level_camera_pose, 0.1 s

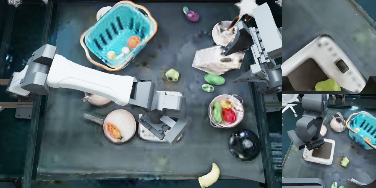R 237 506 212, -73 68 -11, -14 2 99, 74. L 46 745 112, 30 92 -26, -66 0 -75, 44. Camera 801, 0 96 27, 100 0 0
R559626303427568489486502599074 L511686278530592474434500425044

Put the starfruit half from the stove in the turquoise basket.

L508673282531591474433501426000
